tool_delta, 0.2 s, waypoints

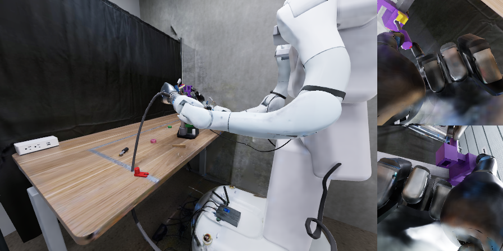R -9 9 826, -52 -50 -69, 83 -10 -56, 66, tips -31 -124 247, -30 -206 247, -5 -143 145, 21 -138 143, 37 -147 131. L -60 -5 763, 32 0 95, -95 -5 32, 12, tips -39 156 227, -40 180 226, -20 155 132, 0 156 130, 15 166 116. Camera 294, 0 26 97, 100 0 0

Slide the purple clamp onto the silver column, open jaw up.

R500500500500500500456t500500500i500500500m500500500r500500500l500500500 L500500508501500499488t500500500i500500500r500500500
